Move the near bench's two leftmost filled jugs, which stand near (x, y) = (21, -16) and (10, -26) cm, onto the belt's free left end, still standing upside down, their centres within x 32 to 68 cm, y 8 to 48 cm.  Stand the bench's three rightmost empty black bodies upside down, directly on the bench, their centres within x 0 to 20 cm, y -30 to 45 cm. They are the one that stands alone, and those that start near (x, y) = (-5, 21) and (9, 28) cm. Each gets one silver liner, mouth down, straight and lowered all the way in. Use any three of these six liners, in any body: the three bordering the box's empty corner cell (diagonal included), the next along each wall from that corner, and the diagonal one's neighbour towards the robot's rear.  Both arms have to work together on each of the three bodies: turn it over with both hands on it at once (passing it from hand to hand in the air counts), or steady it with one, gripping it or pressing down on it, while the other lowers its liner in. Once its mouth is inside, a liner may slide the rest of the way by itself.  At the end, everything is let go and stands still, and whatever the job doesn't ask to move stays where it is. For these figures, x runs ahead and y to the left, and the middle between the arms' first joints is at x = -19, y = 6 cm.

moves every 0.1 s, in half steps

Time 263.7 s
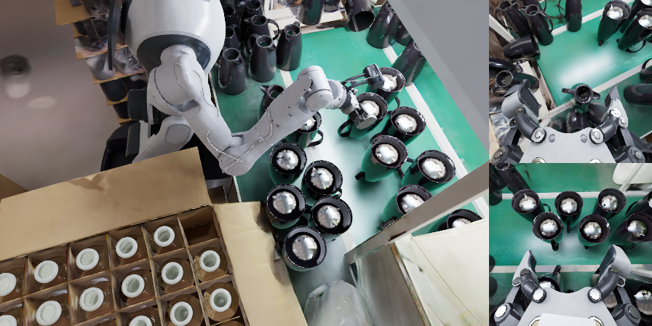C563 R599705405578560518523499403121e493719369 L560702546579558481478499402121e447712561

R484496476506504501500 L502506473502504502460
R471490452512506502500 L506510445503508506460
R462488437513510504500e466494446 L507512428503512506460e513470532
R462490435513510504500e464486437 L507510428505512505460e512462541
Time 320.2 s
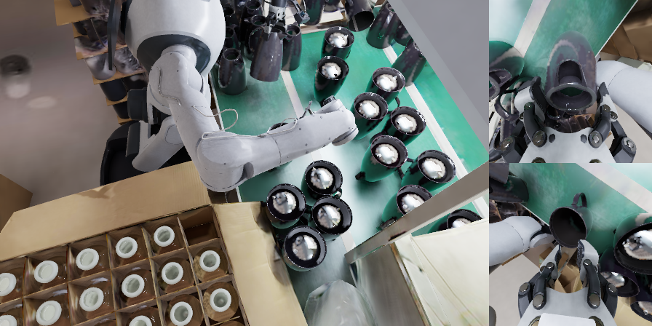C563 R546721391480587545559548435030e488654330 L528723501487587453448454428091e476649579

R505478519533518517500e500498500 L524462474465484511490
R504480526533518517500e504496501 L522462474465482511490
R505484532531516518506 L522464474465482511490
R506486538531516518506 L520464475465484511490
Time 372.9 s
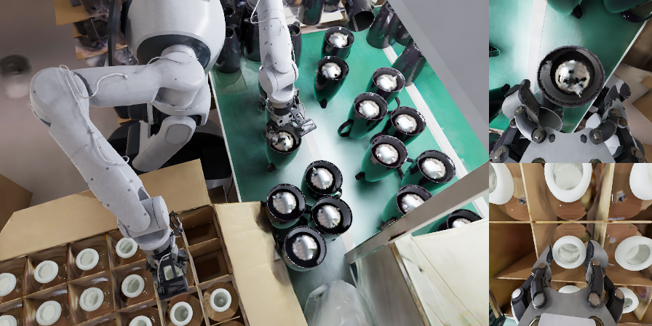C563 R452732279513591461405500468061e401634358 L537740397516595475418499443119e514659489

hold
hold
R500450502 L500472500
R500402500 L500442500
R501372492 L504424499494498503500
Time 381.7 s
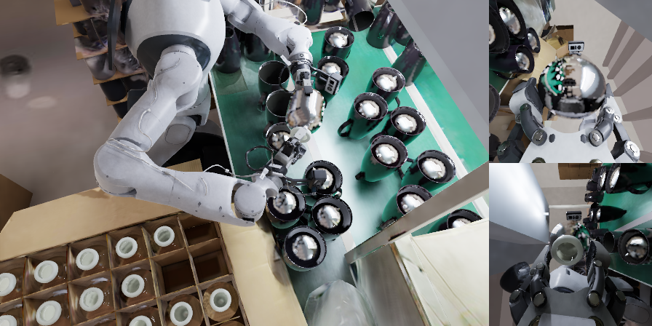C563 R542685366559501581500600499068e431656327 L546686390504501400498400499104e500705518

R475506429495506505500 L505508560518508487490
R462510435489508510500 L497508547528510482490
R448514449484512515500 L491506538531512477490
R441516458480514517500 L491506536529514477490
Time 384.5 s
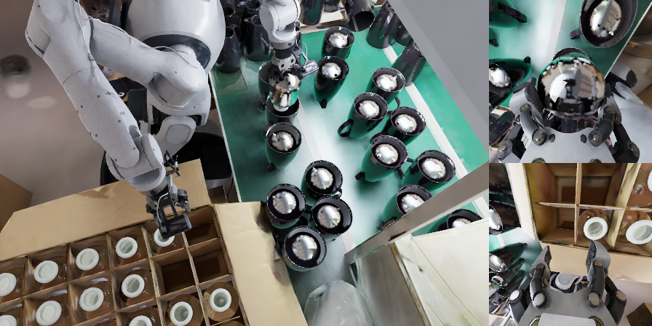C563 R455710315520596478408510462068e402615388 L537716435517595475417500444103e516649529

R466516487491506509500 L501546504
R474520490495504505500 L501540504
R472524486493504505500 L502538502
R472526488495504505500 L500542502
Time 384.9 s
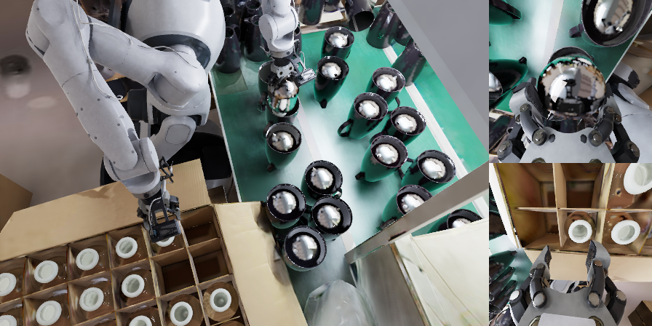C563 R447715311513595470406502466068e401616389 L537725435517595475417500444103e517653529

R483520494 L502530502
R489518494500502502500 L502516502
R491516491 L502506502
R493516493 L504502501
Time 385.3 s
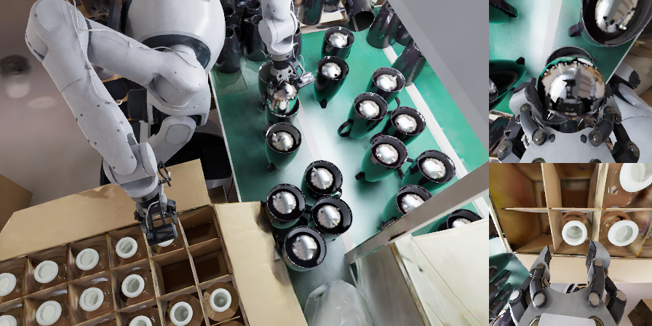C563 R444718310511595470405500467068e401617387 L537728435517595475417500444103e517655529

R493514493 L504502501
R495512495498500500500 L504502501
R495510495
R495510497
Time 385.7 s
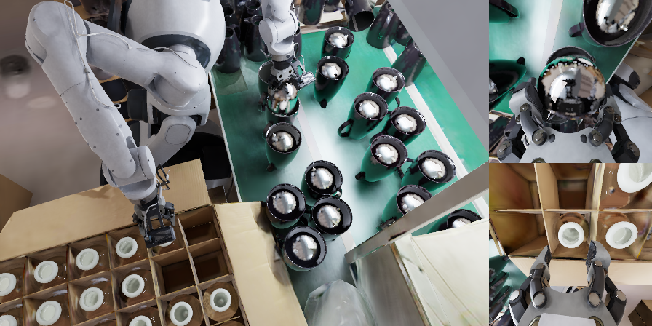C563 R443720309510594469405500468068e400618386 L537728435517595475418500443103e517655529

R497510496
R497508496
R500504498
hold
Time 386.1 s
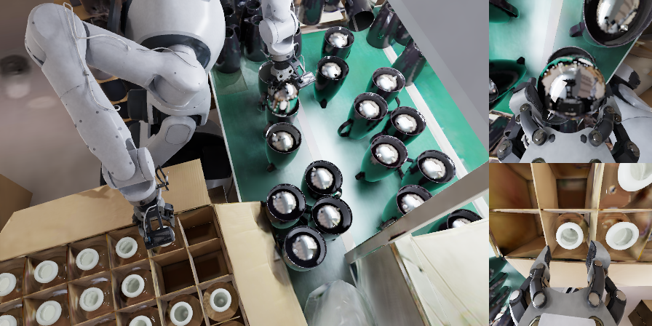C563 R442721309510594469405500468068e400618385 L537728435517595475418500443103e517655529

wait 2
R502504498 L500504500
R501508496 L500510500
R501510496 L498512500
R501510496 L498512500
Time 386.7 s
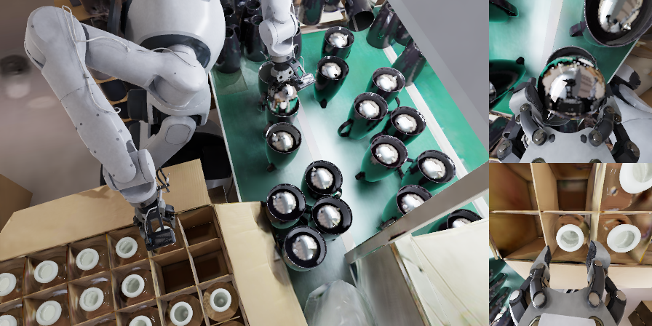C563 R443723308511594469406500467068e400619383 L538730436517595476418500443103e517656529

R501510496 L500512500
R500510498 L500512500
R500510498 L500512498
R499510496 L498510498
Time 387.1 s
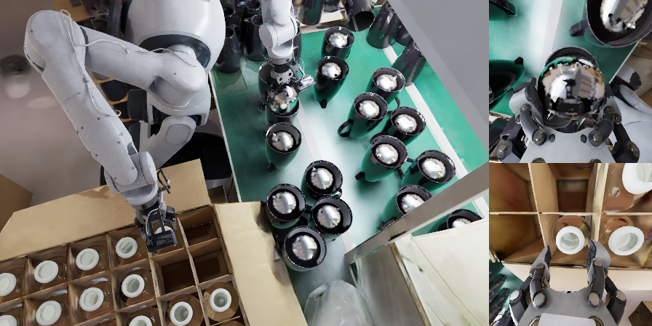C563 R443725307511594469406500467068e399620382 L538732436517596476418500443103e517657528

R501510496 L498512498
R501510496 L498512500
R502510498 L498512500
R499510496 L500510498
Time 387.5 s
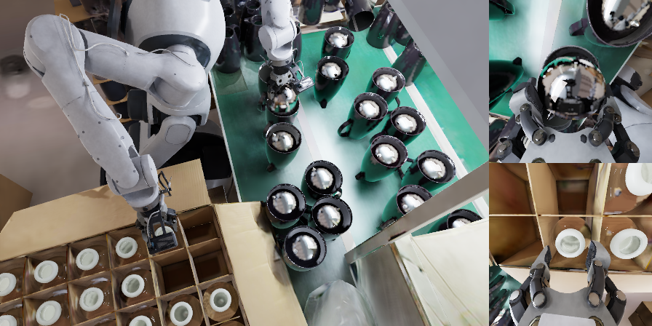C563 R443726307511594469406500467068e399621380 L538734436517595476418500443103e517658528

R499510496 L500512498
R499510496 L498512498
R502510498 L498512500
R502510498 L500512500
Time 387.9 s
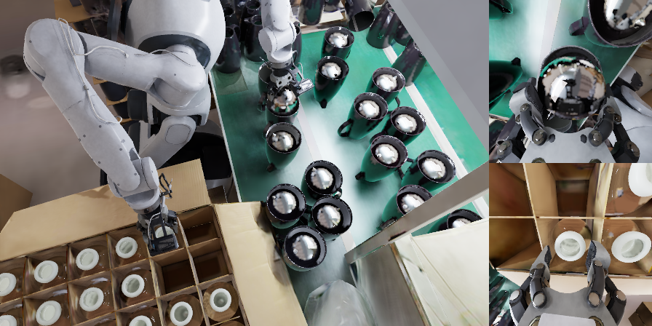C563 R443728306511594469406500467068e399622378 L538737436517595476418500443103e517660528

R501510496 L500512500
R499510496 L498512498
R499510496 L498510498
R499510496 L498510498
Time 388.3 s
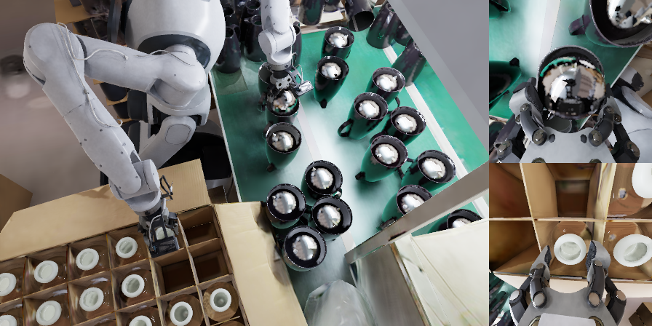C563 R444730305511594469406500467068e399623376 L538739436517596476418500443103e517661528

R501510496 L500512498
R500508498 L498508498
hold
hold
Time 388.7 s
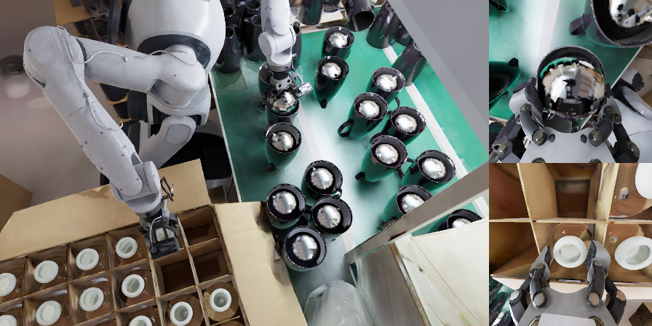C563 R444731305511594469405500467068e398623375 L538740436517596476418500443103e517661528

hold
hold
R500500500500500502460 L500500500500500500518
R500500500500500502460 L500500500500500500518
R500500500500500500460 L500500500500500500516
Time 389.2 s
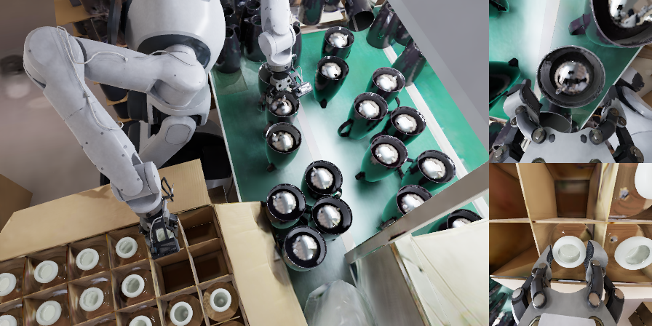C563 R444731304510594469405500467060e399623375 L538740436517596476418500443118e517661528

R500500500500500500460
R500500500500500500460
hold
hold
R500450500 L500468500
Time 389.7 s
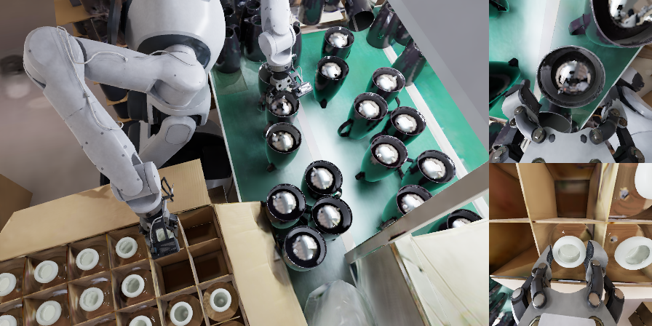C563 R444730305510595470405500468060e399622376 L537740436517596476418500443119e517661528

R500402500 L500438500
R499372494 L507418495492498503500
R497372494 L509420493485494508500
R497390492 L511440492485492510500
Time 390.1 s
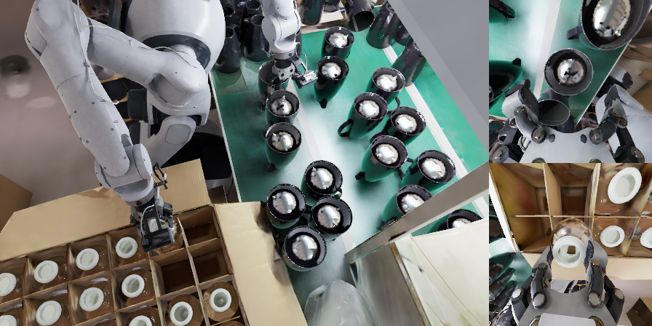C563 R444708306511595471406501467060e402615387 L538726434513595470419493442119e516657531

R495408491 L509462493487494510500
R497420492e505492532 L507472495487494508500e496520517
R497442492e501498520 L506482499491494505500e496520515
R501442494 L504486497491494507500
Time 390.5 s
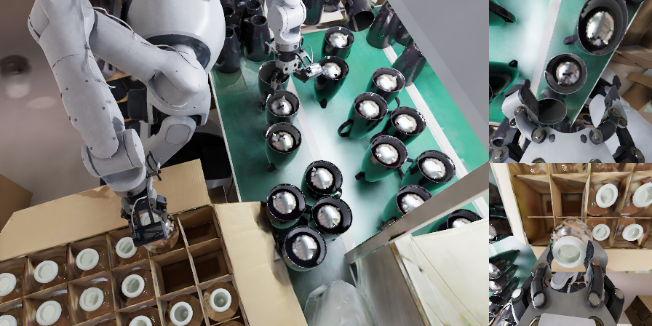C563 R444695305510595470406500467060e404612393 L539720433510593463422484440119e516659533

R504432499500500498490 L505486493489494510500
R504418497 L509482495487494510500
R501442496498500500490 L508488497491496505500
R526462508509490491490e491510493 L507486495487494508500
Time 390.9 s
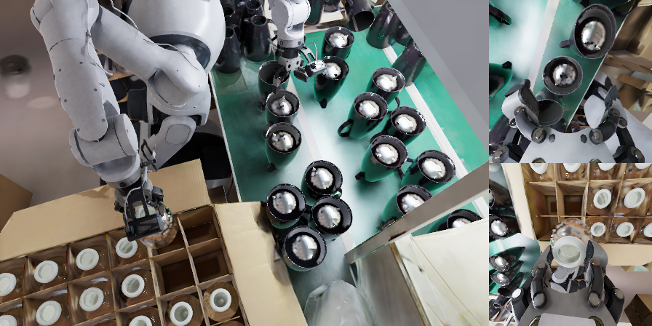C563 R445683306512595472406502466060e406611395 L539717431506590456424475439119e515661535

R550472525519484481490e483518478 L507480491482492513500
R565482529520480475490 L511478492480490515500
R565494529522480474490 L511480490480490515500
R563500531524480474490 L511482490480490515500
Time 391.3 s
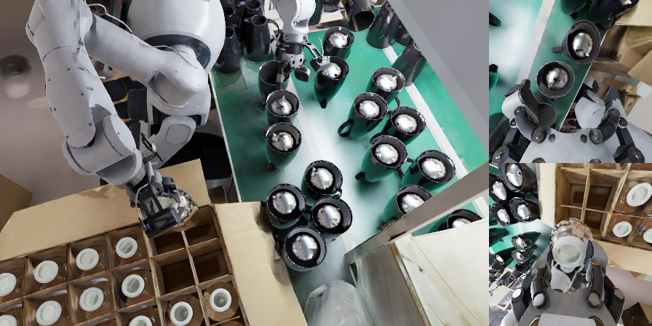C563 R457681313531595490413524456060e403614390 L540713429500583445431460440119e514666538

R563500531524478474490 L511484490480490515500
R566500533524478474490 L511484492480490515500
R566500535524480474490 L511484492480490515500
R566502535524480474490e501512453 L511482492480490515500
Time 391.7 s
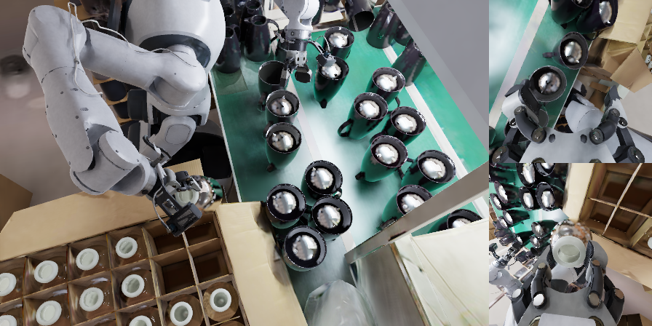C563 R470680320547587512427547450060e401618380 L542709426495574433439445443119e512671540

R566502537525480476490e505510451 L511484492480490515500
R562504537525482478490 L511484492480490513500
R564504539525482478490 L511484492480490515500
R564504539525482478490 L509484491480490515500e486540504
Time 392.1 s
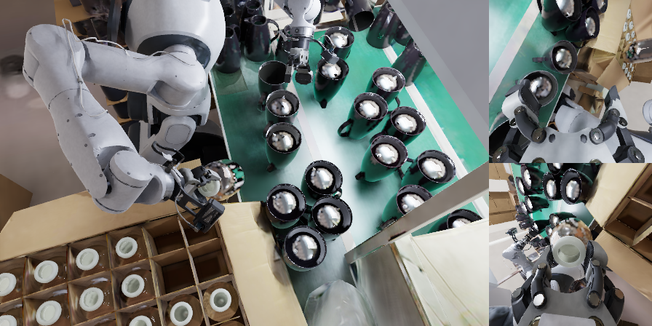C563 R482681327556577530440563451060e401621372 L543706424493565424448433447119e510676542

R564502539525482478490 L511484492480490515500e486540502
R564502539523482478490 L511484490478490515500
R565504541523482478490e516522445 L511482490478490515500
R565504541523484480490e518522447 L509484493480490515500
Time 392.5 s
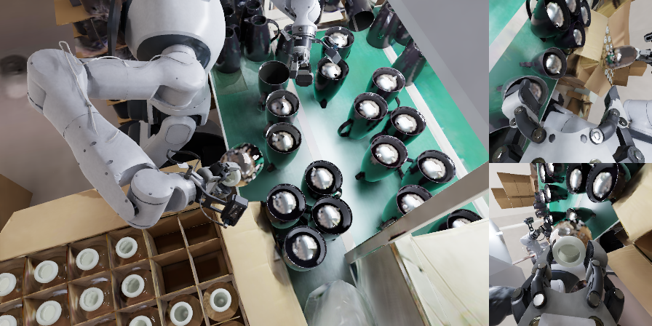C563 R496681336562559551458580458060e403627360 L545701421493550414460420456119e507684542

R561506541522486483490 L511484492480490515500
R561504543522486483490 L511484492480492515500
R562504547522484483490 L511484490480492515500
R564504547522484483490 L508484489480490515500
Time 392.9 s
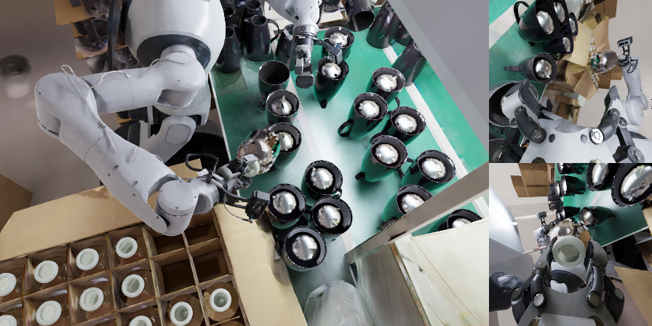C563 R508682344563544564472590467060e408633349 L547697419494537407471411466119e505689541

R564502547520486485490 L508484489480490515500
R562504547520486485490 L508484489480492515500
R560504548520486485490 L508482487480492515500
R562504547520488487490 L508482487480492515500
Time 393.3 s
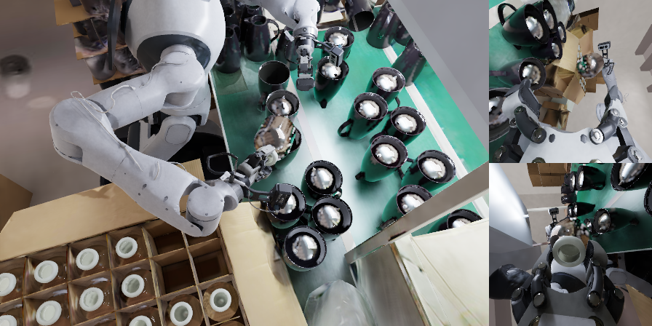C563 R520683352561528574483596477060e415640339 L548693416496523403482404478119e502695540

R561502545520490487490 L508482485480492515500
R560504548518488487490 L510482482480490515500
R557504546517488489490 L507482481480492515500
R537500529511494494490 L504490489487496510500
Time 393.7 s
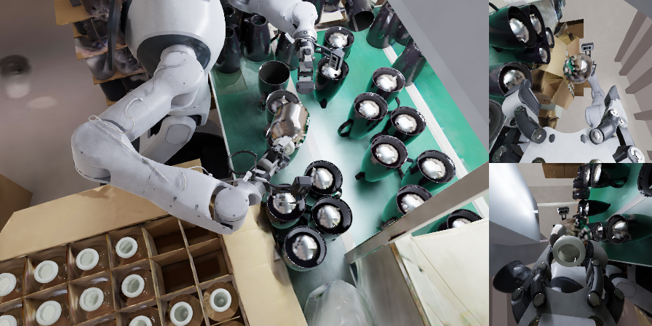C563 R530684360557516580491599487060e423646332 L550689413500510401491401490119e500699537

R532500524511494494490 L504492487489496508500e489524481
R534500525511494492490 L506490483489494508500e489526477
R535502529511494492490 L503490481489494510500
R523500519507496495490 L504494489493496507500
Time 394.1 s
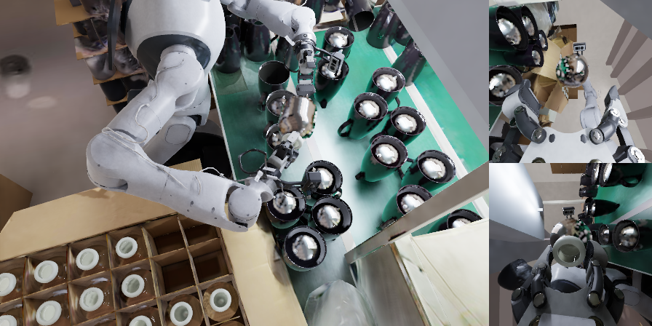C563 R537685365555508583496600494060e430650328 L550687410503503400497400497119e498704533

R520498513506498497490 L500498490495498505500
R520498511505498495490 L500498488
R516498514505496495490 L500498490
R514498510 L501500492498498502500
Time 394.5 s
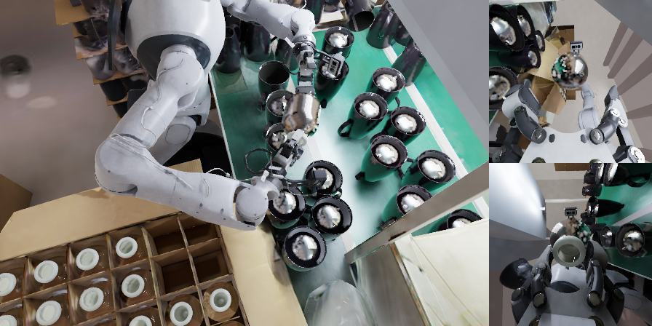C563 R540685367553504585498600497060e434652326 L550686408504500400498400500119e498704531

R511496508504498497490 L501502494
R511496506 L497502492
R511498506504500497490 L497500492498500502500
R511498506504498497490 L499502492
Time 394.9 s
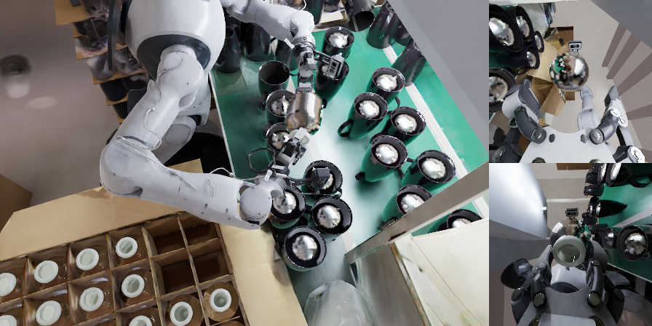C563 R542685369553502585499600498060e436653325 L550686406505499400499400501119e498705530

R509498507 L499502494
R505496503
R502494502
R502494500
R502494500
R502494500
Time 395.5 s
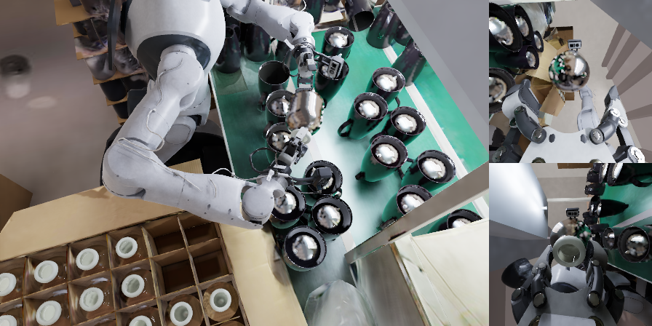C563 R542685369552501585499600499060e437654325 L550686406505499400499400501119e498705530

hold
hold
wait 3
L494500477
L491500451
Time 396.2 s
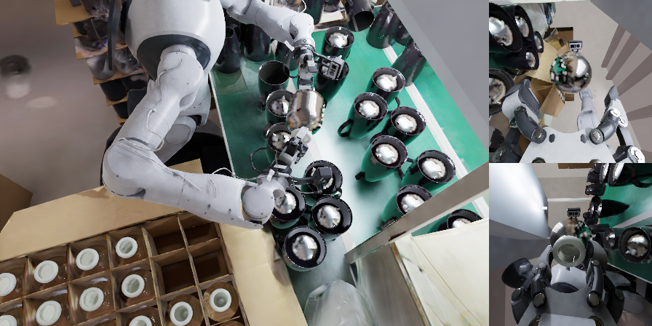C563 R543685369552501585500600499060e437654325 L550686403505499400500400501119e498705528

L485498438
L487496437
L489496451
L490496463
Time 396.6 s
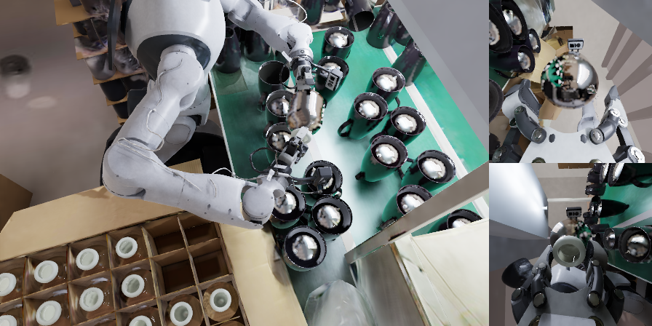C563 R543685369552501585500600499060e437654325 L547686392505499400500400501119e500705520

L496498470
L494498471
L495498482500500498460
L499498494500500498460e497506490
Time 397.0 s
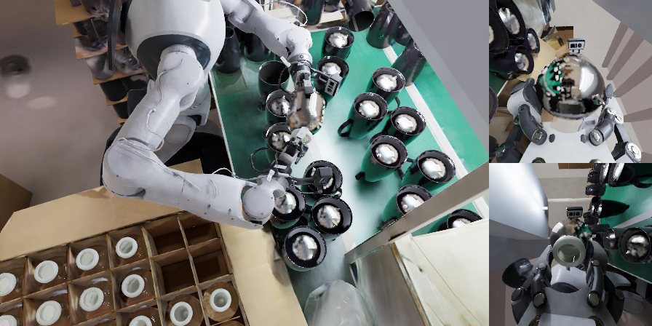C563 R543685369552501585500600499060e437654325 L546686388505500400500400500106e500705516

L502496500498500500460e495506495
R498504502 L500496500498500500460
R498504502 L498496500498500500460
R498502502 L498494500498500500460
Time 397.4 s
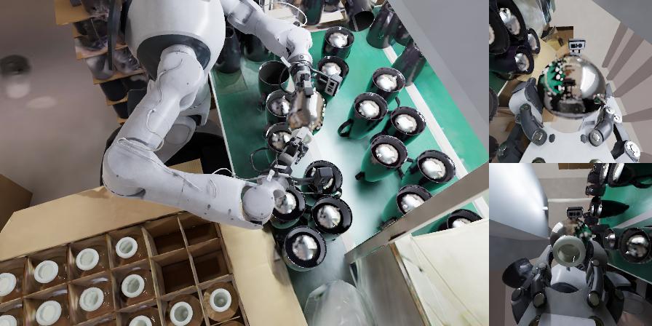C563 R543685369552501585500600499060e437654325 L547686387505499400500400501104e500705516

R498502502500500500514 L500494500
R498502502500500500508 L500494500
R498502502500500500507 L500494500
hold
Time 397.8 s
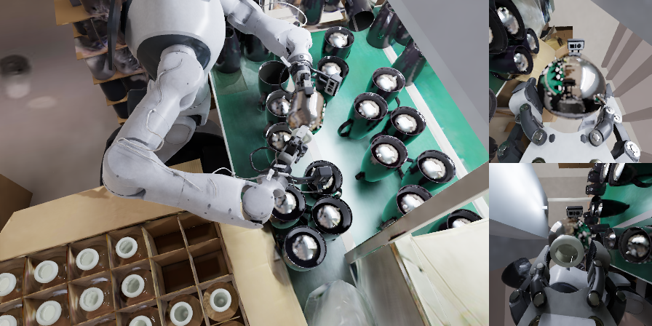C563 R543685370552501585500600499068e437654325 L546686387505499400500400501104e500705516

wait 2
R496502472 L502500530504502497490
R490500445 L507502558505502495490
R489500429 L505506574516506487490
R489498429 L491512574528510482490
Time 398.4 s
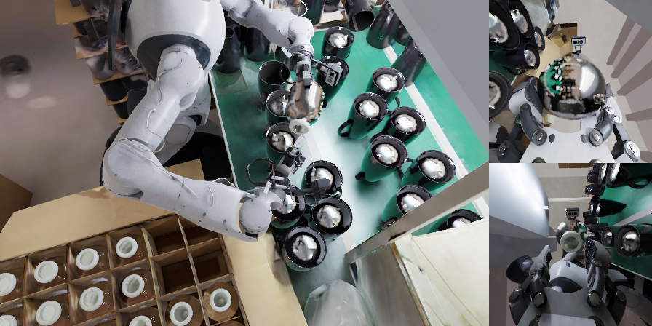C563 R540685360552501586500600499068e437654325 L546687398501506400495400494104e501703525

R490500431 L486508571531512477490
R490500433 L484510569531512477490
R496498458 L486512569533512477490
R502498484 L488512569533514477490e511456547
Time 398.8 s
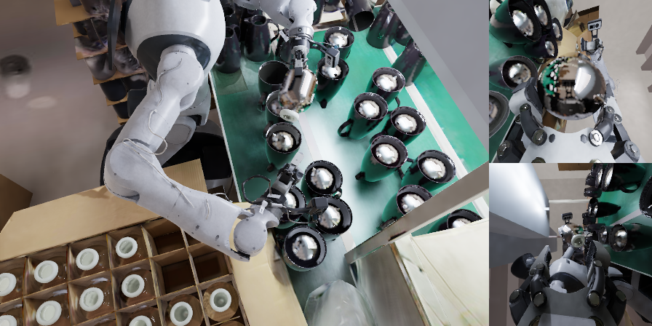C563 R538685350552501585499600499068e438655325 L542689412494529404478406473104e504694537

L490510568533514477490e510454541
L490508566531512477490
L490508566533510477490
L488512567533512477490
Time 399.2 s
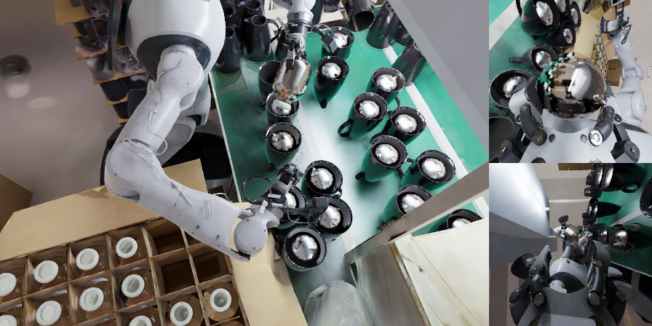C563 R538685350552501585500600499068e438655325 L539691426492550414460419457104e506684545

L490510566533512477490
L492510566533512477490
L492510566533512477490
L492510566533512477490
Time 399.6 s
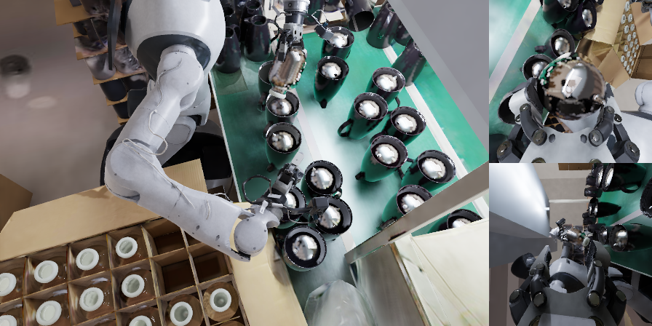C563 R538685350552501585500600499068e438655325 L537694439494569428444438445104e506673551

L490508566533512477490
L490508566533512477490
L490508568533512477490
Re496510501 L490510570531512477490
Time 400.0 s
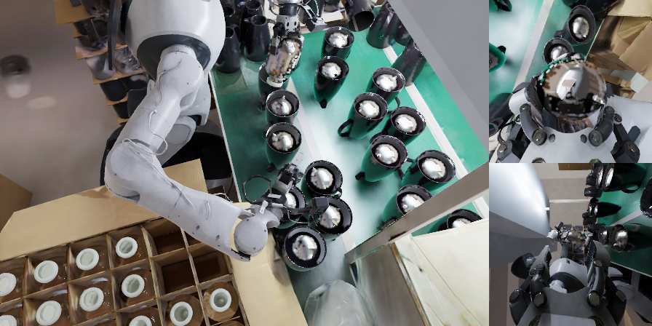C563 R538685350552501585500600499068e438655325 L534695452500584446430462440104e504663556

Re496512501 L491510572531510477490
L491510572533510477490e476434530
L488518569531512479490e474434530
L490528570529510479490
